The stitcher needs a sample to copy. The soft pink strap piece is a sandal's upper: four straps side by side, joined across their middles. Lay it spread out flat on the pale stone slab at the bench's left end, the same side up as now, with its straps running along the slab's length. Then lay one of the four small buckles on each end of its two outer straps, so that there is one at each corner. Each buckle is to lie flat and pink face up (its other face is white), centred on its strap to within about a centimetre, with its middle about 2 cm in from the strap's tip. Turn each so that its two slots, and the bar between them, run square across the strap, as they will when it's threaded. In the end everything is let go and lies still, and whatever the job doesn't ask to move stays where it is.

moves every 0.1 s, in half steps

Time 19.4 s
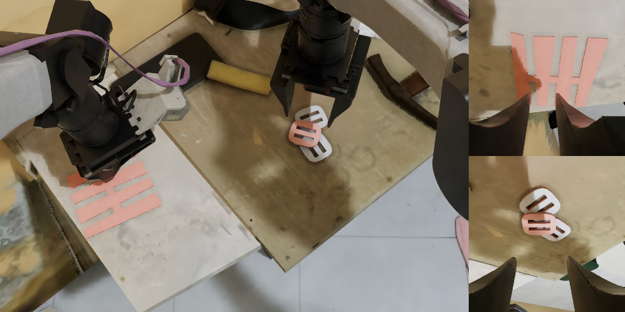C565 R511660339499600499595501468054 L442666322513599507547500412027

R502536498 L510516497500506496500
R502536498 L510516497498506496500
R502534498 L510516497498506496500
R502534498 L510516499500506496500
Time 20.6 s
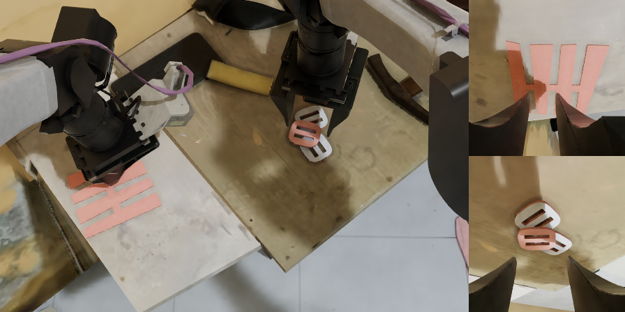C565 R511666338501600498595499467054 L443669322514599507546500411027

L504502498
hold
hold
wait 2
L500510502
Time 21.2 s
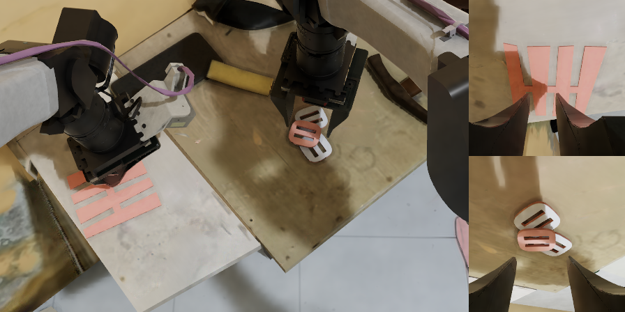C565 R511667338501600498594498467054 L443669322515599507545499411027

L500520504
L502524502
L502522500
L502518500
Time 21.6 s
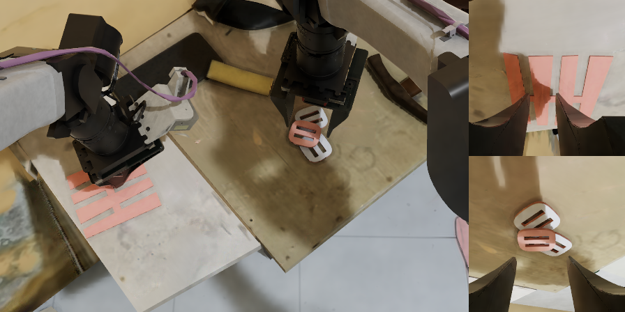C565 R511667338501600498594498467054 L444673323515599507545500411027

L500516500498500500500
L500518500
L500516502
L500510500
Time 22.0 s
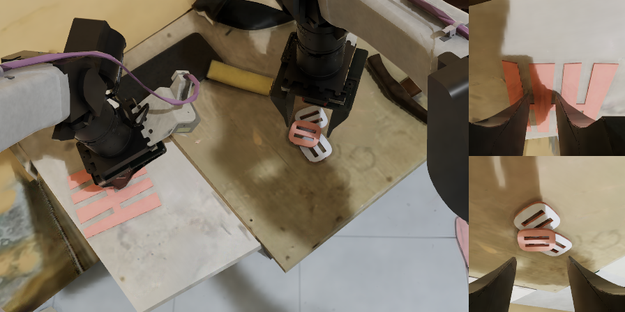C565 R511667338501600498594498467054 L444675323515599507545499411027

L500506498
L500506498
L500506498
L500506498
L500506498
L500506498
L500506498
R500500500 L500506498498500500480
R498502500 L500504498498500500480
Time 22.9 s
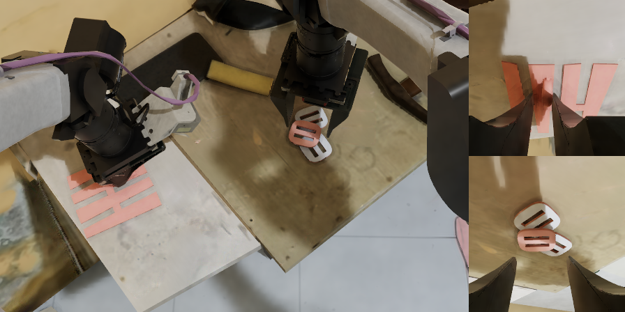C565 R511667338501600498594498467054 L444675323515599507545499411019

R498504500 L498504498498500500489
R498504500 L498504498498500500489
R500506500 L501492508498500500489
R500506500 L502478516
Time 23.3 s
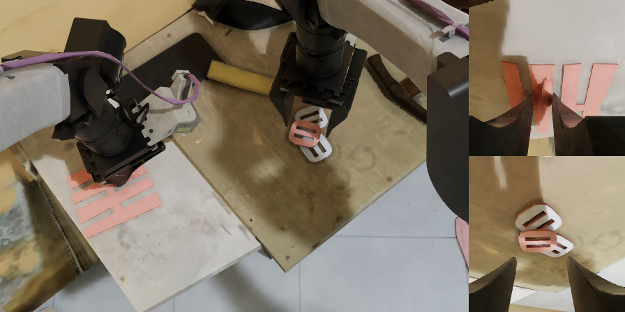C565 R511667339501600498595499467054 L444675323515599506545499411019

R500508500 L504456518498484502490
R500508500 L504434520500470502490
R500510498 L509422525504454504490
R500510498 L511418525507448505490
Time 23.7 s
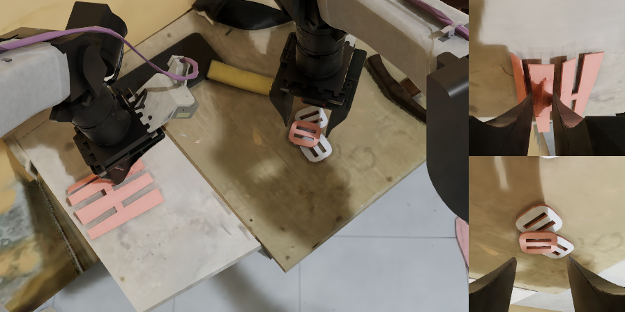C565 R511667339501600499595499467054 L445669322514599501555493417019

R500510498 L514418521507444507490
R500510498 L514420519509440507490
R500510498 L516422519511438507490
R500512498 L518424516513438507490
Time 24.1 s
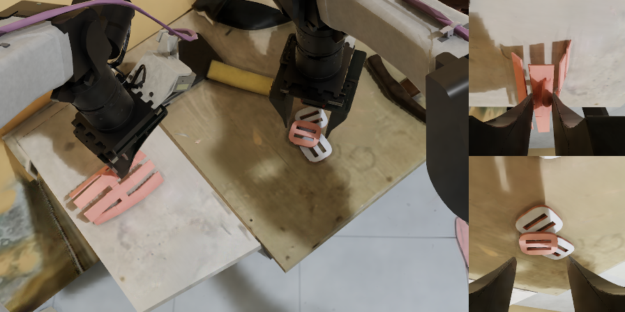C565 R511668339501600499595499467054 L448662322510600500574493434019

R498512498 L520428516513438507490
R500512498 L521432514513438509490
R500512496498498500500 L521436512513438509490
R500512498 L523440510515438509490
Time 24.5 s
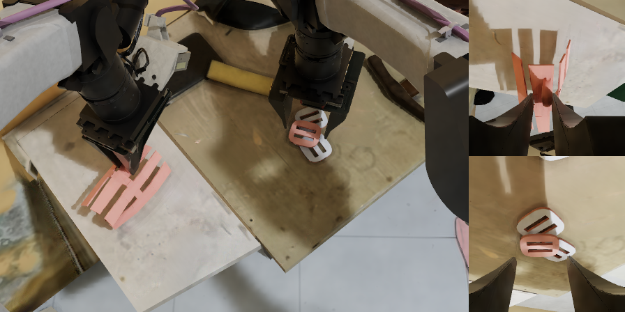C565 R511669339501600499595499468054 L453657320506600500589495455019

R500512498 L523444510517438506490
R500510498 L521446508517436506490
R500512498 L521448508517436506490
R500512496 L521452508517436506490
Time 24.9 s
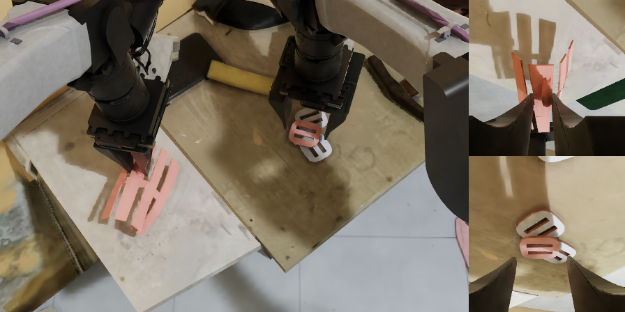C565 R510669339500600499595499468054 L457655319502600501598499481019

R498512498 L521456508519436506490
R498512496 L517458508519436506490
R498512496 L513462505519436506490
R500512498 L510466503519438506490
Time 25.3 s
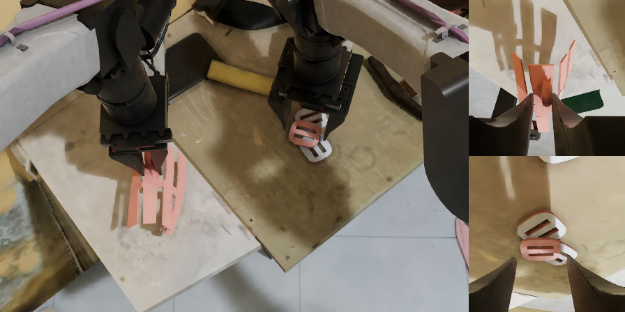C565 R510670339500600499595499468054 L461653318498600504600501509019

R500512496 L506474499519438506490
R500512498 L501482494517438506490
R500512496 L493488491515436507490
R500512498 L491490495517438506490
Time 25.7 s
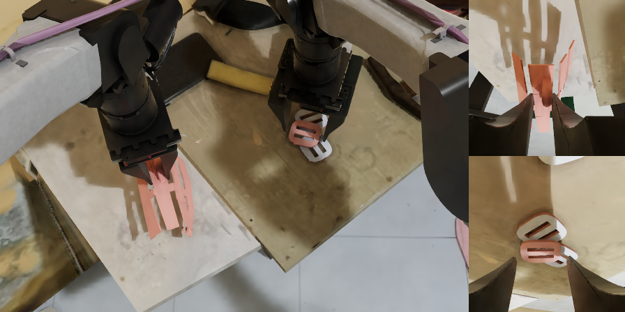C565 R510671339501600499595499468054 L462654316494600505593504535019

R500512498 L488490497519438506490
R500512498 L484492500519438506490
R500512496 L465508491517454504490
R500512496498496498500 L450524483515470505490
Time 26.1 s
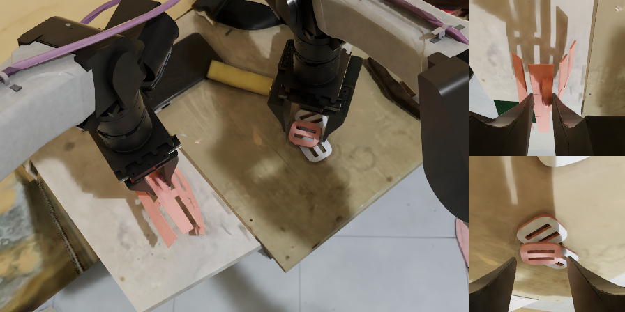C565 R510671339500600499595499468054 L461658313492599507583503556019

R500510496 L441530476511482505490
R498510498 L444532481511488505490
R500510498 L455530490511492507490
R502510500 L461526494509496507490
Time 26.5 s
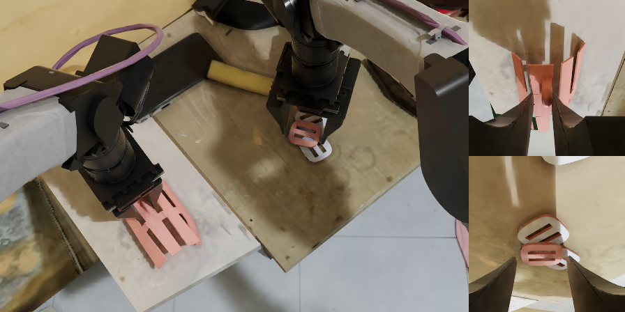C565 R510672338501600499595499468054 L455666309492599508580502561019

R502508500 L466520497509498507490
R502508500 L472514503509496505490
R502508500 L479508508509496505490
R502506500 L481506512509496505490
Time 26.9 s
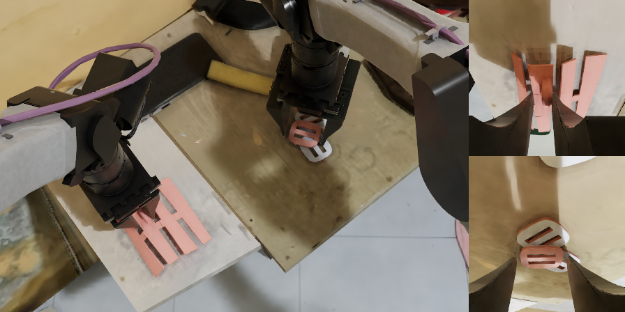C565 R510673338501600498595498469054 L454671308492599509580501560019

L483506510507496505490
L481508508505496508490
L480510506503496508490
R500502500 L480512506503496508490
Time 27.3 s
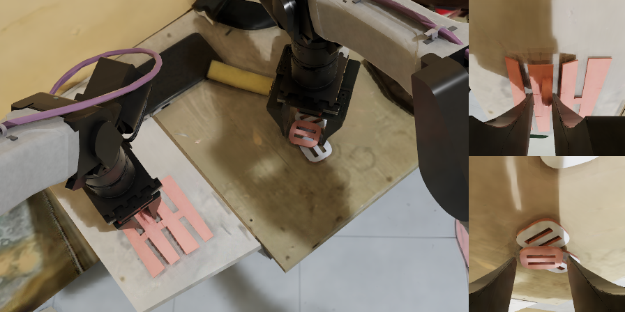C565 R510673338501600498595498469054 L454673308492599510580500560019

L480508506505496508490
L480502506505496508490
L483496508505496508490
L483494508505496508490
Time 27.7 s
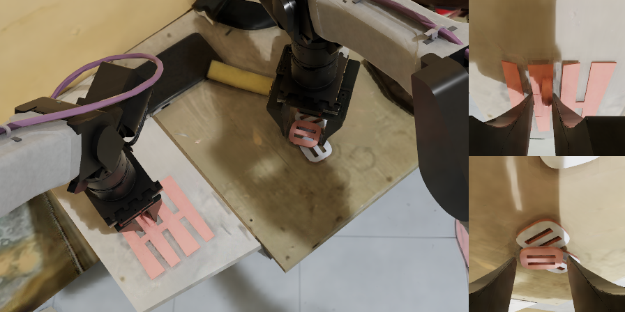C565 R510673338501600498595498469054 L454674308492599510580500560019

L483494510505496508490
L483494510505496508490
L485494508505496506490
L489494507
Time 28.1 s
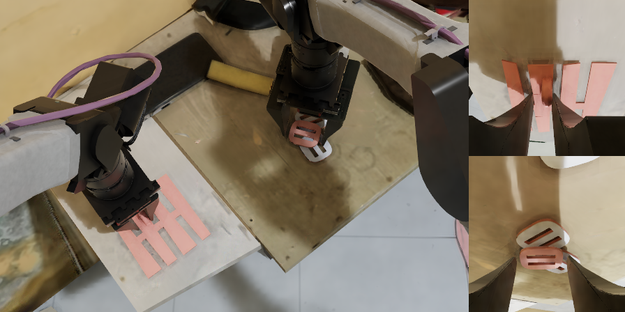C565 R510673338501600498595498469054 L452674308489599511579502561019

L494494505
L498494504
L500494504
L502494504
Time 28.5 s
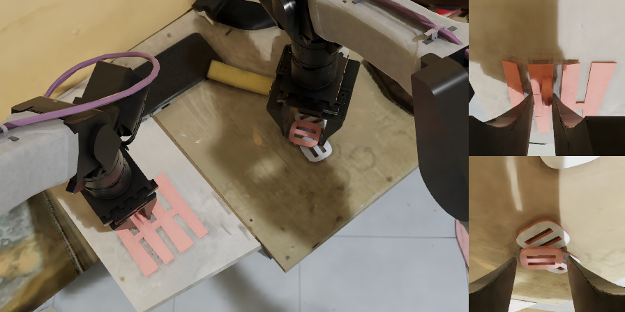C565 R510673338501600498595498469054 L451674308488599511579502562019

L502496502
hold
hold
hold
hold
